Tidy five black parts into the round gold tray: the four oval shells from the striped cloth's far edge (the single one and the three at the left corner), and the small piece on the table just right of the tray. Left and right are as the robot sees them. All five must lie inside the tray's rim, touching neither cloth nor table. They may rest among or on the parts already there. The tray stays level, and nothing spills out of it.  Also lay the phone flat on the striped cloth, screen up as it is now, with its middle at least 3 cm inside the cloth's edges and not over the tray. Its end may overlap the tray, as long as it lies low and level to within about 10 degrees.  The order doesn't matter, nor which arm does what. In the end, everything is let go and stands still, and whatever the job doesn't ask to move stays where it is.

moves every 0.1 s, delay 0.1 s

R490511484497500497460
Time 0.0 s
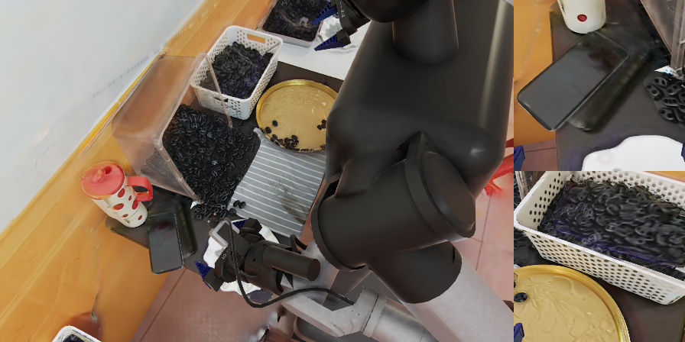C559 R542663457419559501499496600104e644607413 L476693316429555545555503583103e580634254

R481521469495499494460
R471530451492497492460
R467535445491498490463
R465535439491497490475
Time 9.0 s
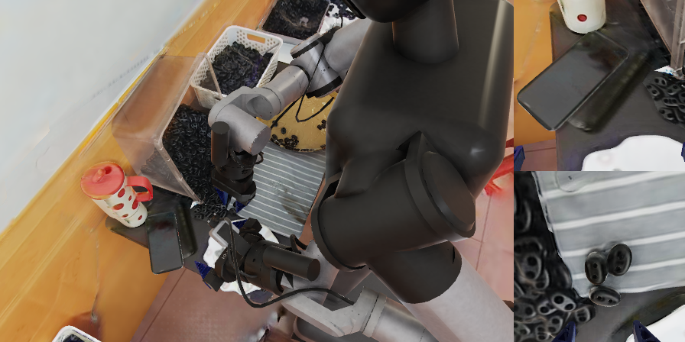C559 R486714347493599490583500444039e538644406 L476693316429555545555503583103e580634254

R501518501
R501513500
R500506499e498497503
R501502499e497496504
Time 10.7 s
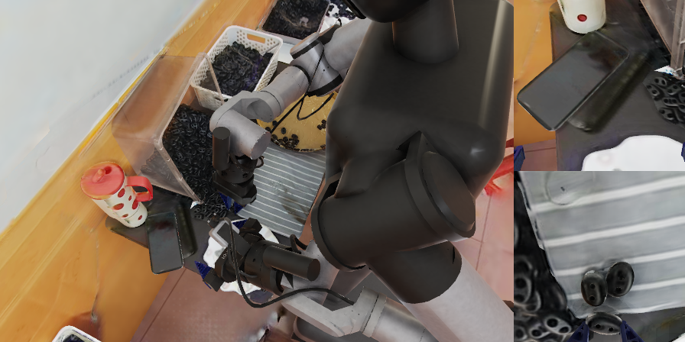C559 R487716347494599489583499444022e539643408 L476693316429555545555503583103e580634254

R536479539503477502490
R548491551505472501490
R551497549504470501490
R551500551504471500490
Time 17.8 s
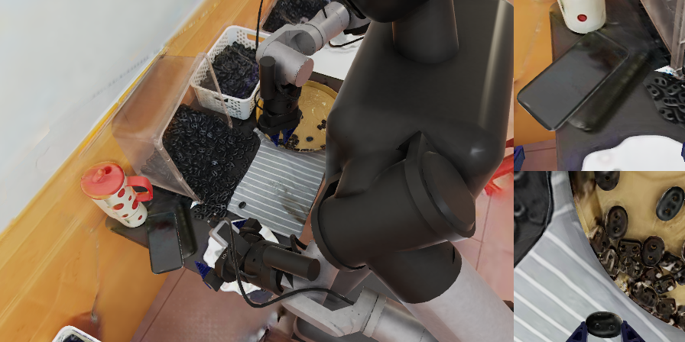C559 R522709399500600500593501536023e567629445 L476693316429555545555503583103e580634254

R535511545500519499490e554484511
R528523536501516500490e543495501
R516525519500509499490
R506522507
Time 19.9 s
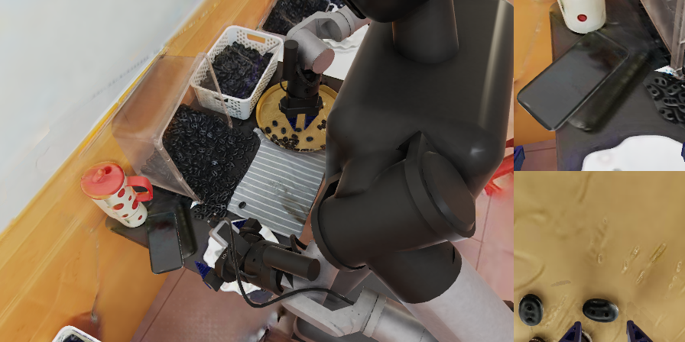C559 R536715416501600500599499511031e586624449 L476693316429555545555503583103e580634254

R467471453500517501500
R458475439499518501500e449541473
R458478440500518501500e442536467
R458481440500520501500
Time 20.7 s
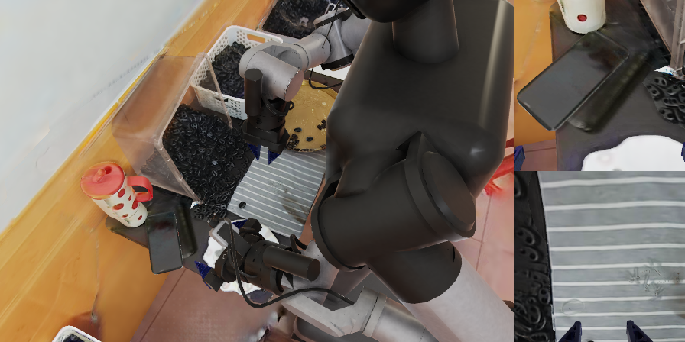C559 R505700369501600499588499453031e548642422 L476693316429555545555503583103e580634254

R466535451501515500500
R477534464500512499500
R484526475500509499500
R492514489501505500500e490495490
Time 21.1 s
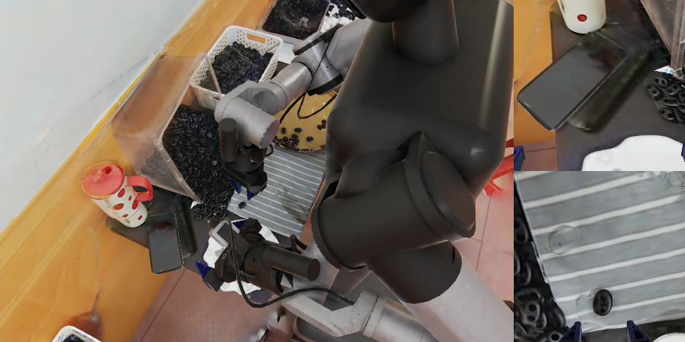C559 R493712353500600499579500438031e539643408 L476693316429555545555503583103e580634254

R498504496e492493501
R499500503
hold
hold
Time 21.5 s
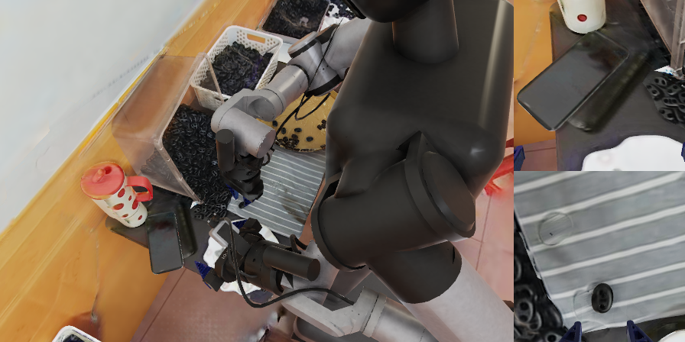C559 R493713352500600500578500437031e537642406 L476693316429555545555503583103e580634254

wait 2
R500510500
R500519500
R501519501
R501513500e496496501
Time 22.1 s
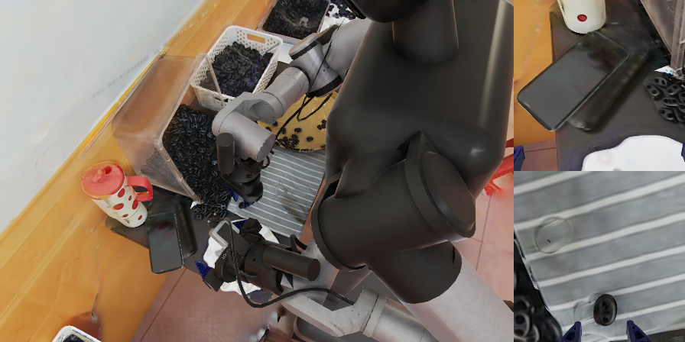C559 R493718352500600500578500437031e537643406 L476693316429555545555503583103e580634254

R501506499e495494503
R499502503
hold
hold
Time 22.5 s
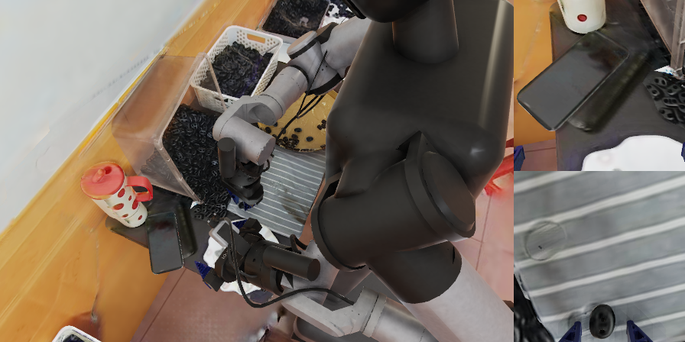C559 R493720352500600500578500437031e536642406 L476693316429555545555503583103e580634254

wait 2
R500500500500500500469
R500500500500500500469
R500500500500500500483
R500500500500500500486
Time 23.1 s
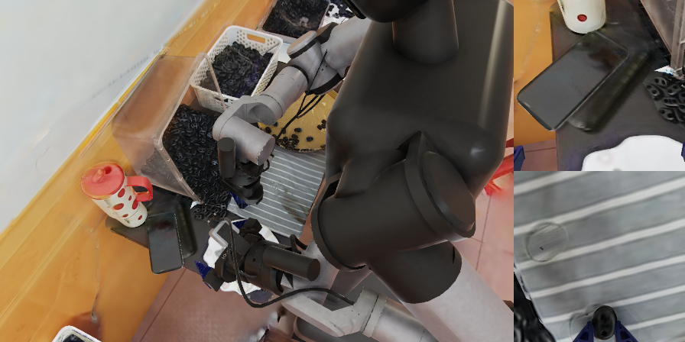C559 R493720352500600500578500437015e536642406 L476693316429555545555503583103e580634254

R500500500500500500486
R500500500500500500486
R500486501
R500471501
R510471523500499500490
R522478546500498500490
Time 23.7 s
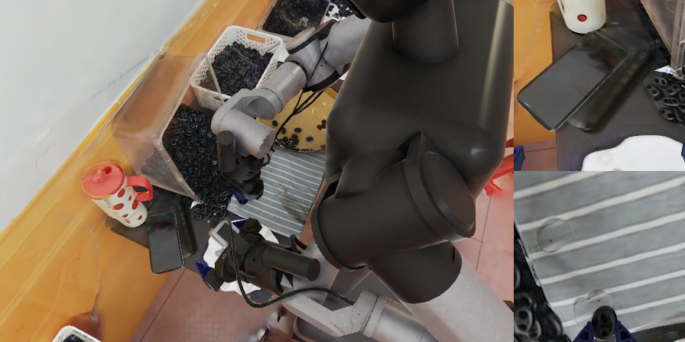C559 R494711355500600500578500438015e538639413 L476693316429555545555503583103e580634254

R529489561500498500490e532490559
R530495560499497501490e539487557
R531499561
R531499558499498500490
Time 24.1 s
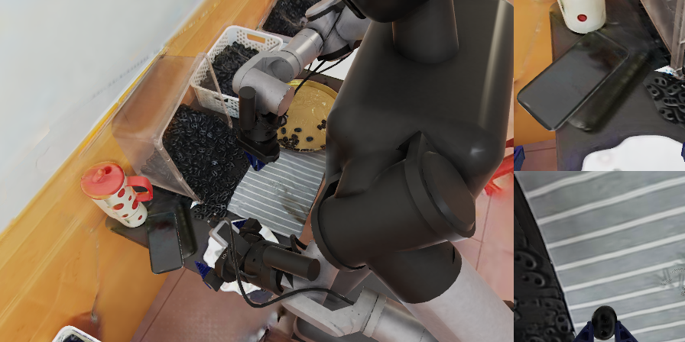C559 R507709382500600500580500440015e552634434 L476693316429555545555503583103e580634254

R530499559499498500490
R531500562500498500490
R532500562e555477526
R531499563500499500490e554475519
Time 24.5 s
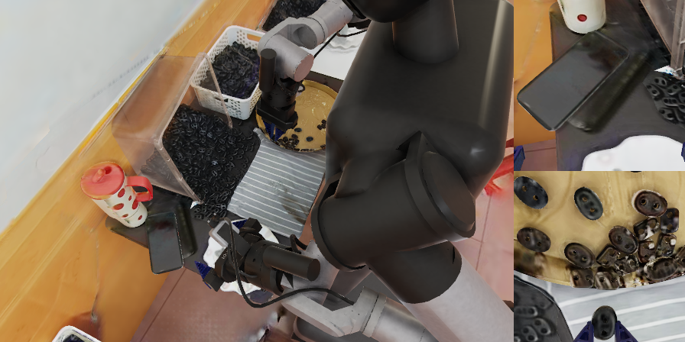C559 R517709405500600500582500443015e569626448 L476693316429555545555503583103e580634254

R526511552500499500490
R520523542
R513526521
R506523508
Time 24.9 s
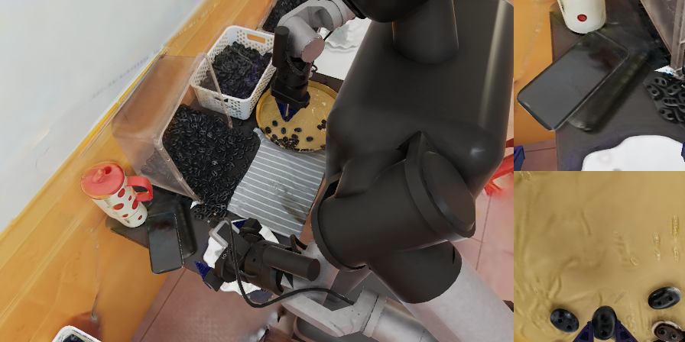C559 R527716425500600501583500444015e584620452 L476693316429555545555503583103e580634254

R500513498
R501504499
hold
hold
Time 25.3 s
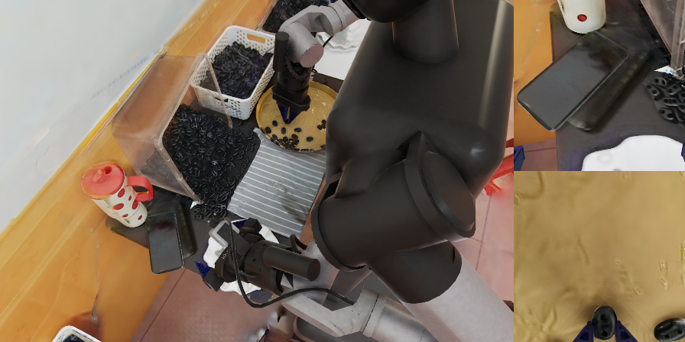C559 R527719425500600500583500444015e585621451 L476693316429555545555503583103e580634254

R500500499500499500516
R500500499500499500516
R500500499500500500513
hold
hold
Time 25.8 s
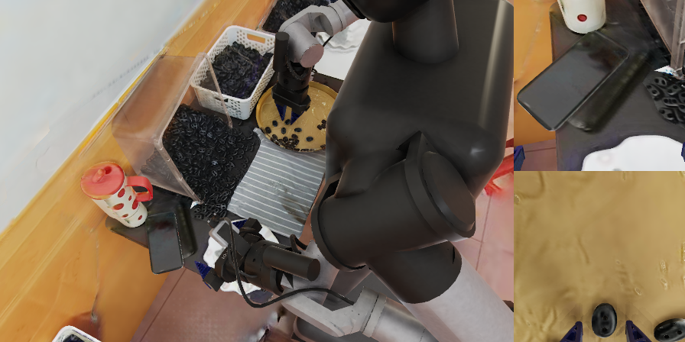C559 R527719425500600500583500444030e585621452 L476693316429555545555503583103e580634254

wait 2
R500489500
R500477500
R511472518
R524473534
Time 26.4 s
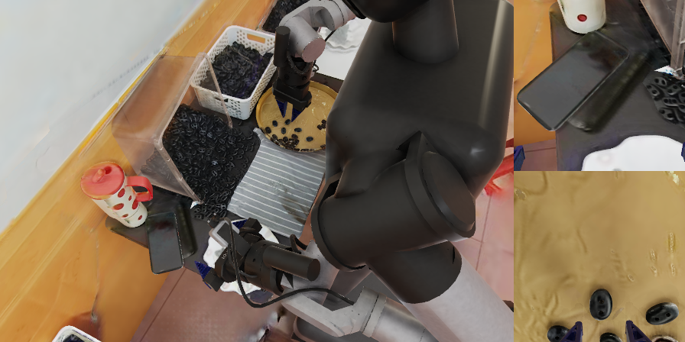C559 R528713426500600500583500444030e587617453 L476693316429555545555503583103e580634254

R535486547
R537496549e530465501
R540501552e526470498
R538500552
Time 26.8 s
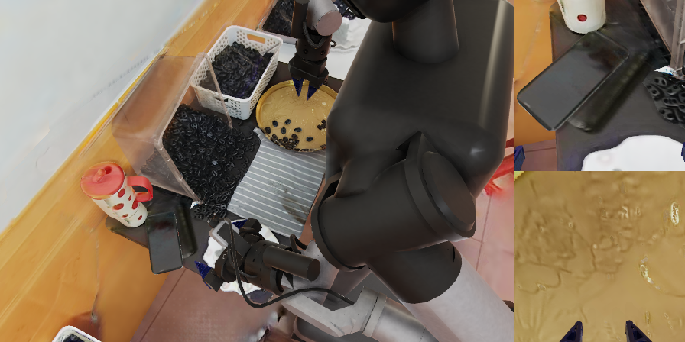C559 R543708446500600499584500445030e598599455 L476693316429555545555503583103e580634254

R538500553
R538500553
R530500542
R522500530
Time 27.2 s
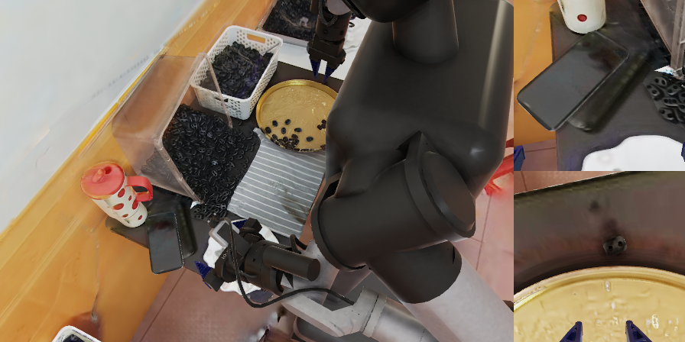C559 R558708465500600499583500445030e603590455 L476693316429555545555503583103e580634254

R510500515
R503499507
R499499502
hold
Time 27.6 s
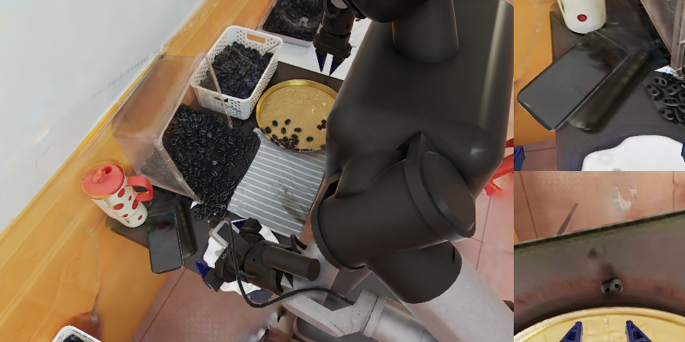C559 R560708468500600500583500444030e604590454 L476693316429555545555503583103e580634254

hold
R502517497493500504500
R504534492487500509500
R507533496492502505500
R504521503
R499509502
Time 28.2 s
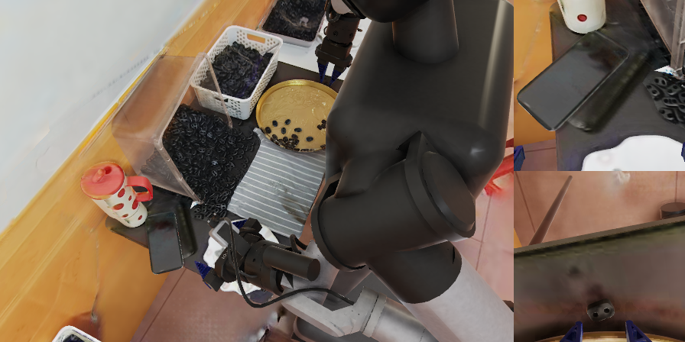C559 R561718466493599488583500444030e606600453 L476693316429555545555503583103e580634254

R501503500
hold
hold
R501501500500500500470
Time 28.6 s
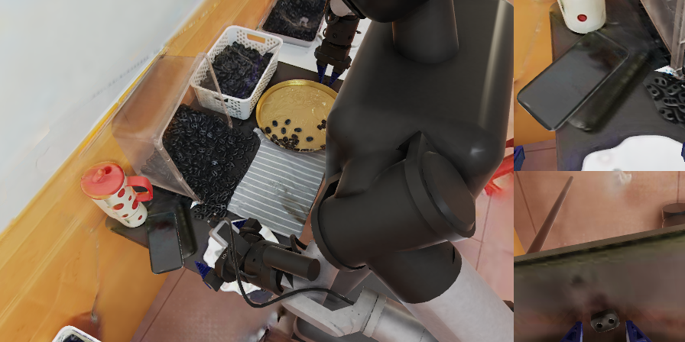C559 R561720466493599488583500444030e605602453 L476693316429555545555503583103e580634254

R500501500500500500470
R500500500500500500483
R500500500500500500483
R500500500500500500483
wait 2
R500490500
R500479500
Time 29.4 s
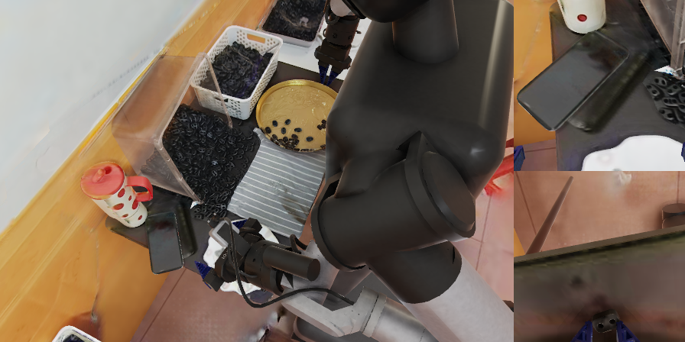C559 R561719466493599488583499444018e605600453 L476693316429555545555503583103e580634254

R489475484504500498490
R479478466508500495490
R476498459506497496490
R479516465505497496490
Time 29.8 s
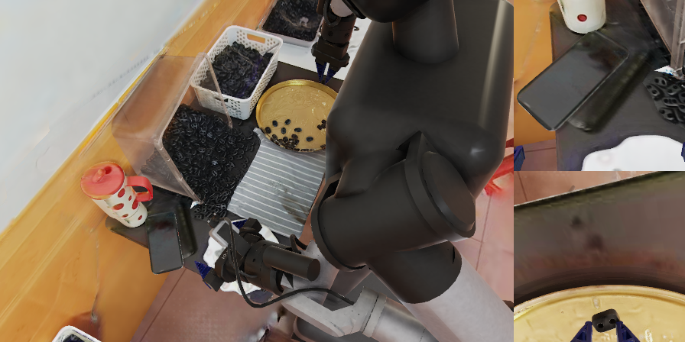C559 R555712458498600498583500444018e604594454 L476693316429555545555503583103e580634254

R489521478502499498490
R494516491
R501509501
R499503500
